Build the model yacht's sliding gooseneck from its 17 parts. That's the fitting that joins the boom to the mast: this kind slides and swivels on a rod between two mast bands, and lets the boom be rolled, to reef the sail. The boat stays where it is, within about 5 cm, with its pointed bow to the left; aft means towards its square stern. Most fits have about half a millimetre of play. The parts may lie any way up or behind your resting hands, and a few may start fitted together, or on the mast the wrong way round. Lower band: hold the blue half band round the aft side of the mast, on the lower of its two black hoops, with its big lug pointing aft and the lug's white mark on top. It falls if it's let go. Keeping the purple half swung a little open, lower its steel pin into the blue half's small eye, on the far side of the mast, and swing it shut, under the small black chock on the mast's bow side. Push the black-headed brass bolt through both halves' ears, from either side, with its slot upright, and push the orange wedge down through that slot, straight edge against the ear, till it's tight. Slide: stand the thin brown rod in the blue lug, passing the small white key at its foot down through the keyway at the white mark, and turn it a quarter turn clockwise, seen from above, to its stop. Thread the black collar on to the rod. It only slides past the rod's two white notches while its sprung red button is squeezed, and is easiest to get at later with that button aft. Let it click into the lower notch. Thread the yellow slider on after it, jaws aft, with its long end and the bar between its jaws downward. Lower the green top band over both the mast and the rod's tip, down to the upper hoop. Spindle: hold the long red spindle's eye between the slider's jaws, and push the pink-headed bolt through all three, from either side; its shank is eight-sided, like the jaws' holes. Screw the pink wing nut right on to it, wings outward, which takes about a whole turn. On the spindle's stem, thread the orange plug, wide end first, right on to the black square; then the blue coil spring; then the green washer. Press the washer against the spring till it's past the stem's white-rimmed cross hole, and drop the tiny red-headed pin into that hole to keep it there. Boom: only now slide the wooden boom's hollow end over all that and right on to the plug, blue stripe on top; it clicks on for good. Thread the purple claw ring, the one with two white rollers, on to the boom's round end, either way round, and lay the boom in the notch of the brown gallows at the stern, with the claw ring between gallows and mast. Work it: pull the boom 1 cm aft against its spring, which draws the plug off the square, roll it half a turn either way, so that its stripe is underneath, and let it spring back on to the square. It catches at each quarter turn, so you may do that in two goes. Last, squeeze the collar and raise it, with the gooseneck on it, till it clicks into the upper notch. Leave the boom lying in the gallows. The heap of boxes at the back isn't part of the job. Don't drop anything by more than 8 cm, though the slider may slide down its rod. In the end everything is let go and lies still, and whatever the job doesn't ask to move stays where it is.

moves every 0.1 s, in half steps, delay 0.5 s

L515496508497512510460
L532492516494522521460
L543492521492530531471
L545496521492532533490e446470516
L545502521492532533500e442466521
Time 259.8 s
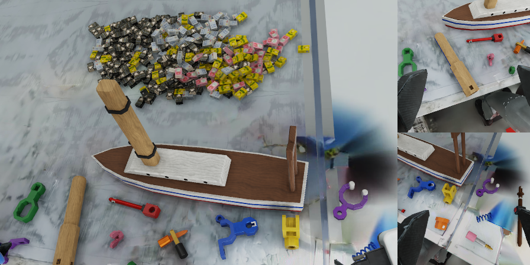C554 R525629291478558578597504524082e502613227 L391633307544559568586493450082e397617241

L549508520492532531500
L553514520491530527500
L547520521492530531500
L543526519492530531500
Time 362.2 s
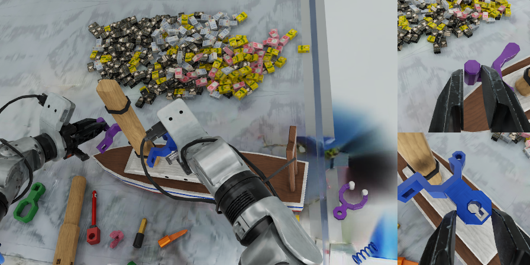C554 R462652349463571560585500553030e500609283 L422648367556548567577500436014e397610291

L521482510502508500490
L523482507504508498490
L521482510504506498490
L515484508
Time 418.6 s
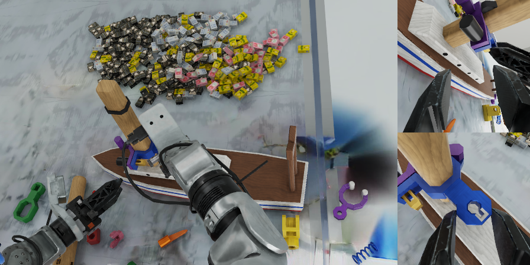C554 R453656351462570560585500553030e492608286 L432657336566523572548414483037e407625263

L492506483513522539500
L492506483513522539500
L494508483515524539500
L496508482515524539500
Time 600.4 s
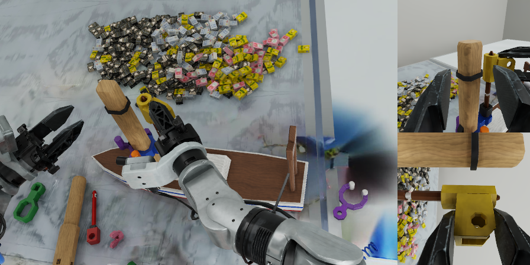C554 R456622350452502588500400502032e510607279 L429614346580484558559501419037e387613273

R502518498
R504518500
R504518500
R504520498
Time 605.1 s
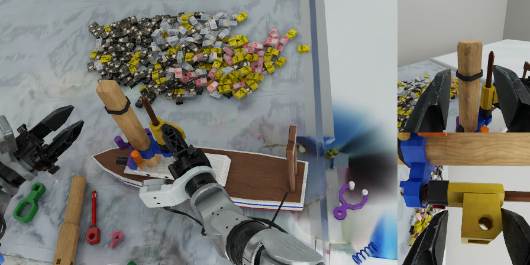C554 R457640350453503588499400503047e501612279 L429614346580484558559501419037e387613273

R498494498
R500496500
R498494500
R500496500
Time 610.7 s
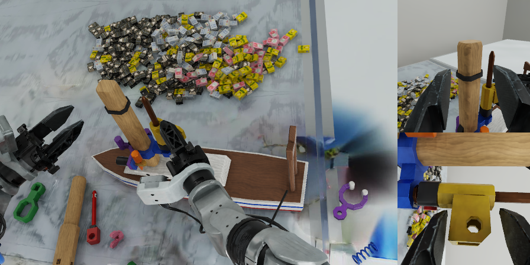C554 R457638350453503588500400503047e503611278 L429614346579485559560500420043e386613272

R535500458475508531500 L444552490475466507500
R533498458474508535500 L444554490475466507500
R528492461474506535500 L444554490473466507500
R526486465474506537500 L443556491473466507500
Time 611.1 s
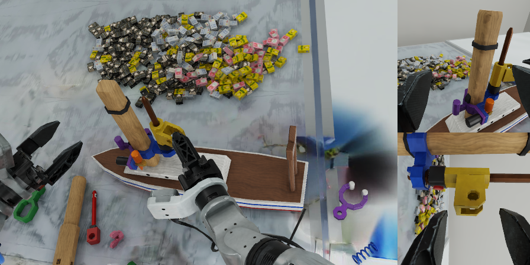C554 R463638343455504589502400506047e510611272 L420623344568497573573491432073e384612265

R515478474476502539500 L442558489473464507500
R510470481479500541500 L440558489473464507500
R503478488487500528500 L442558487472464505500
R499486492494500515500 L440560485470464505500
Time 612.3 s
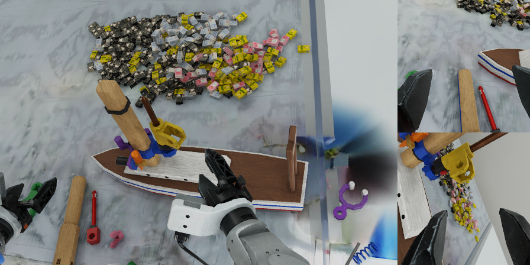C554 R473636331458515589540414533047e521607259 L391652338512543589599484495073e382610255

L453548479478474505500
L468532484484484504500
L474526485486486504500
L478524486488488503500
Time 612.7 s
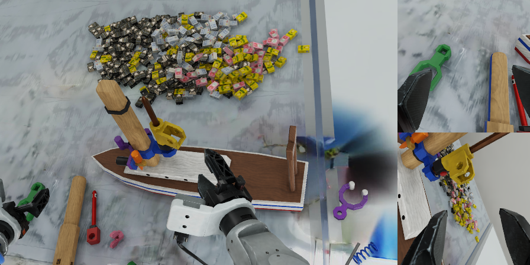C554 R473635331458515589540415533047e521607259 L381661337492557582598489517073e384612258

L476524487488488503500
L480524486490490501500
L482520488490492501500
L484518488492492501500
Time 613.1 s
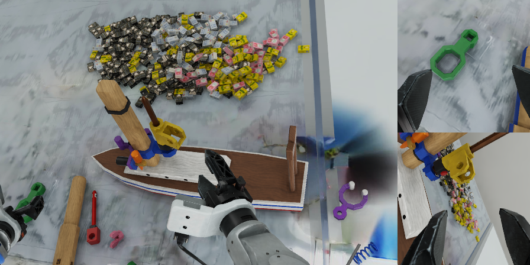C554 R473636331458515589540415533047e521607259 L375667335480565574595494531073e385613261

L486516488492494503500
L487514489492494503500
L487514491492494503500
L491514489494494501500
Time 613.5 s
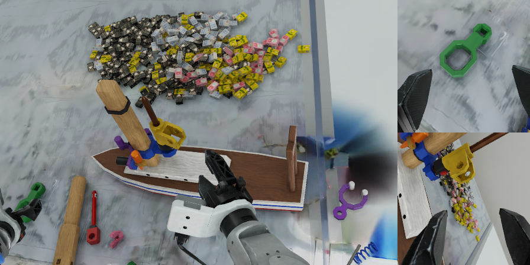C554 R473636330458515589540415533047e521607259 L372670334475568569593497536073e386614262

L493512489494496501500
L495508491
L495508493
L495506493
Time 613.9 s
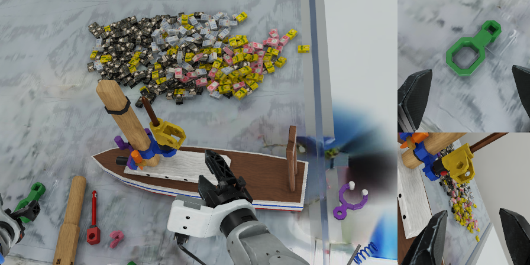C554 R473635330458515589540415533047e521607259 L370672334472569566592499540073e386614263

L495506493
L497504492
L497504492
L497504494
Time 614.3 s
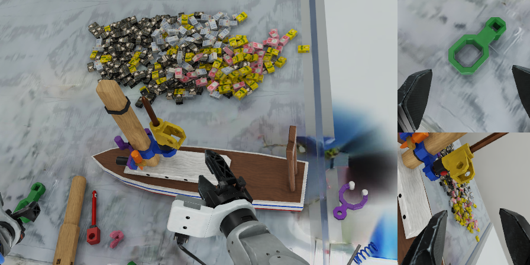C554 R473635330458515589540415533047e521607259 L370673333471571565591499541073e386614264

L497504494
L497504494
L497504494
L497504494
L497504494
L497504494
L497504494
L498502496
L500502496
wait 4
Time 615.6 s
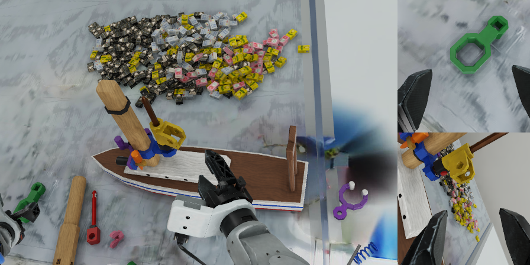C554 R473635330458515589540415533047e521607259 L370673333471571564591500542073e386614264

L498504502
L499506506
L497510506
L499510506
L499510506
L499510508
L499510508
L499510508
L499508506
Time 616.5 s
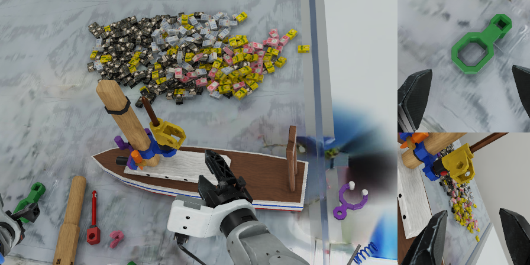C554 R473635330458515589540415533047e521607259 L369674333471572563591500542073e387615265

L499508506
L499508506
L499510508
L499510508
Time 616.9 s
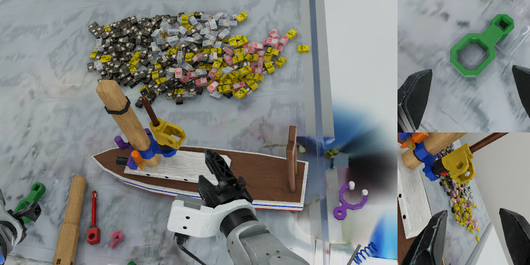C554 R473635330458515589540415533047e521607259 L369676334471572563591500542073e388615267

L499510508
L499508506
L499508506
L499508508
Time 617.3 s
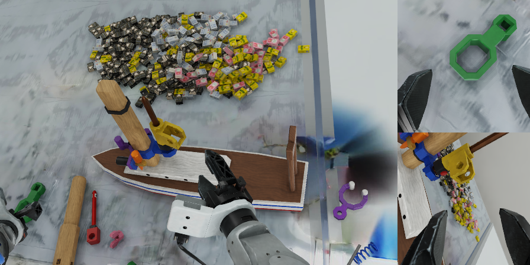C554 R473635330458515589540415533047e521607259 L368677335471571563591500542073e389616269

L499508510
L499510508
L499510506
L499510506
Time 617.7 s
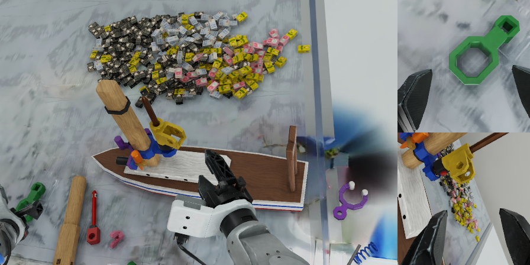C554 R473635330458515589540415533047e521607259 L368678336470571563591500543073e390616271

L499508508
L499508508
L499510508
L501508506
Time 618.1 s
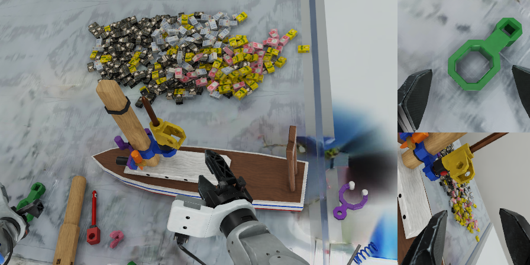C554 R473635330458515589540415533047e521607259 L367679338470571563590499543073e391616274

L500506504
L502502502
L504502504
L506500503
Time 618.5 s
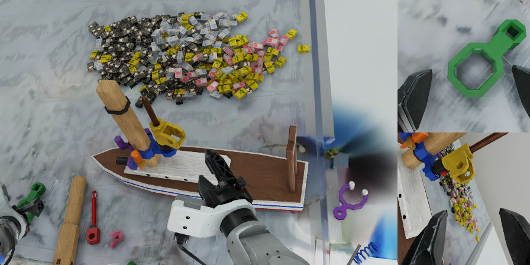C554 R473635330458515589540415533047e521607259 L366680339470571564590499543073e392616276

L506502503
L504500504
L504500504
L504500504
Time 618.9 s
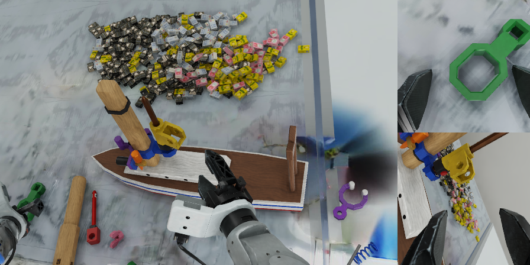C554 R473635330458515589540415533047e521607259 L366681339470571563590500543073e393616278

L504500504
L504500504
L505500505
L504500504
L502500504
L504500504
L504500502
L502500502
L504500504
L504500504
L502500504
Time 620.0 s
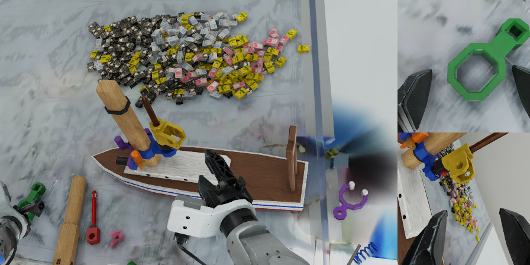C554 R473635330458515589540415533047e521607259 L366681339470571563590500543073e393616278

L502500504
L504500504
L504500502
L504500504
L504498504
L504500504
L507498505
L507498505
L507498507
L507498505
L504500504
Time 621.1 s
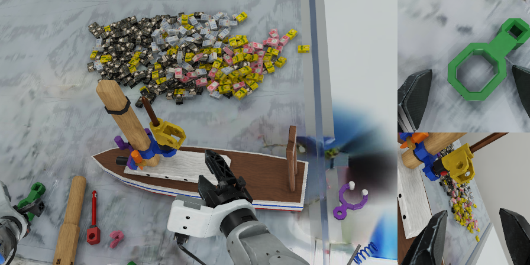C554 R473635330458515589540415533047e521607259 L366681339470571563591500543073e393616278

L504500504
L504500502
hold
L504500502
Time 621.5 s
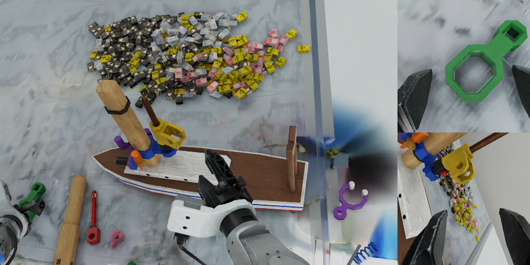C554 R473635330458515589540415533047e521607259 L366681340470571564591500542073e393616278

L504500504
hold
hold
hold
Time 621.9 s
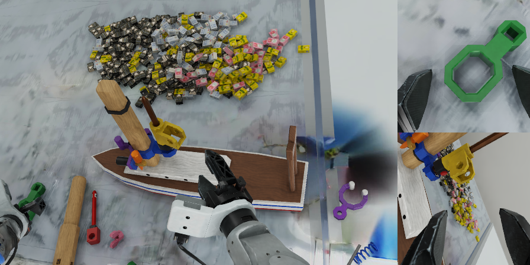C554 R473635330458515589540415533047e521607259 L366681340470571564591500542073e393616278

L502500502500500500460
L502500502500498500460
L500500500500498500460
L502500500500500500460
L502500500500500500460
L502500500500500500460
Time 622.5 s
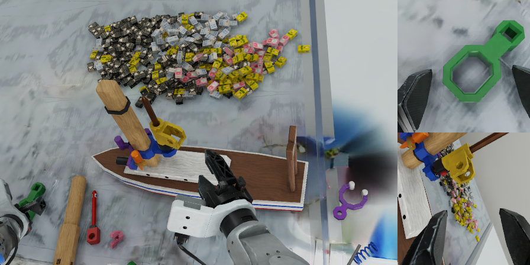C554 R473635330458515589541415533047e521607259 L367681340471571564591500542067e393616278

hold
hold
hold
hold
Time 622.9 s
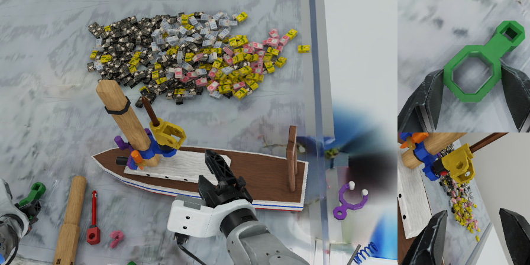C554 R473635330458515589541415533047e521607259 L367681340470571564591500542049e393616279

R495492505497498510500 L502476500
R491484507494496521500 L504452500502502498490
R489480509493494525500 L519426508505512495490
R489478511495496523500 L535412520511518491490
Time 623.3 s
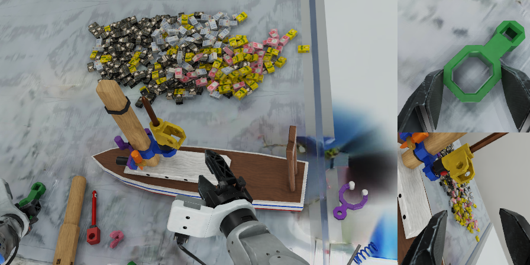C554 R473635330458515589541415533047e521607259 L367681340470571564591500542049e393616278

R491480511494496519500 L541412521511522491490
R493482511496496519500 L542414517511522491490
R491482511496496519500 L538414518511522491490
R493482513496496519500 L538412516513524490490
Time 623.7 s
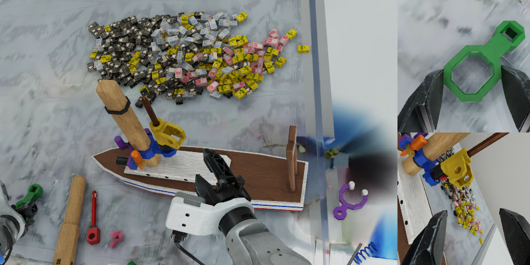C554 R472634331455514588546419536047e521607259 L367677338470572563591502541049e390615274

R493486511498498514500 L526432515511516493490
R493486509498498514500 L528430513509518493490
R493484509496498517500 L532424514509520493490
R493482511496496519500 L536412514511524495490
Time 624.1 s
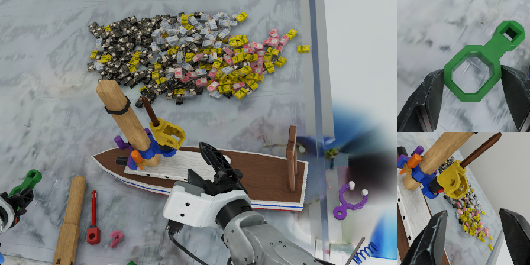C554 R470631332452511587554426540047e521607260 L373664340482570569596496529049e383611267

R495484511498498514500 L528432513509518493490
R493484511498498514500 L528432513509518495490
R493484509496496515500 L530426513509522495490
R491480511496496519500 L538414514511526495490
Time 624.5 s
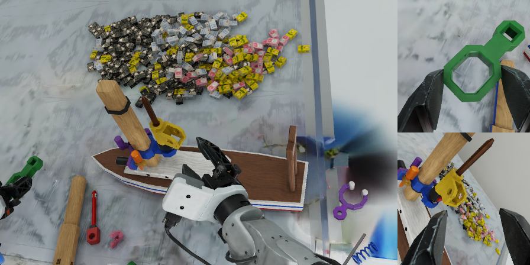C554 R469629333450509586560432542047e521607261 L379654341494568573598492517049e379606265

R495486509497498512500 L526434513509518495490
R495484511498498514500 L530436513509520495490
R493482511496496517500 L534430512508524497490
R491480513496496521500 L542418515510528497490
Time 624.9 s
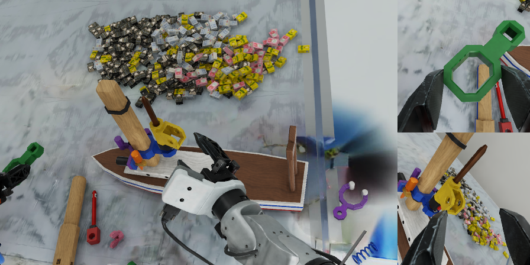C554 R468627334448506585565439545047e520607261 L384643342505566575599488503049e376601264

R491478513496496521500 L546418515510530497490
R491478513496496521500 L550418514510532497490
R493478511496498521500 L544426513510528499490
R491478511496498521500 L548428514508530499490
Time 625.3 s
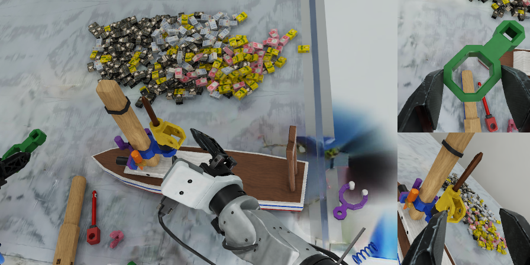C554 R467625335446504584569446547047e520608262 L391634343518563575598486489049e373596265

R491476513495496523500 L552432514506532501490
R493480513496496521500 L546442513504528502490
R493478513496496521500 L546456511500526502490
R491476511497496523500 L552456512500530504490
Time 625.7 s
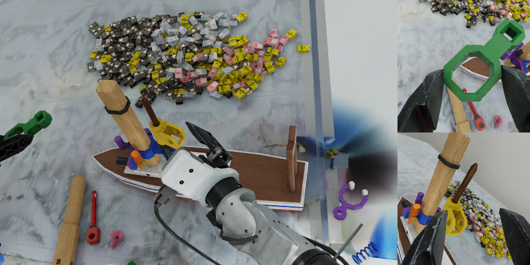C554 R465622336444500583574456551047e519608263 L399622345532561573594486469049e372589269

R491478511496496519500 L542464511500526504490
R491478511496496521500 L542478511499526508490
R491476513495496523500 L548480514499528512490
R493478511496496521500 L542480515499522510490
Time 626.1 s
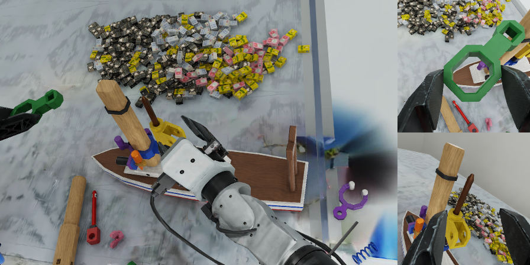C554 R463619337442496582578467553047e517609264 L410611347546558567586489450049e372584275

R493478513496496521500 L542496515496522515490
R491480511496496521500 L546500517496522515490
R491478511496496519500 L548496518499522512490
R493482509498498514500 L534504516497514512490
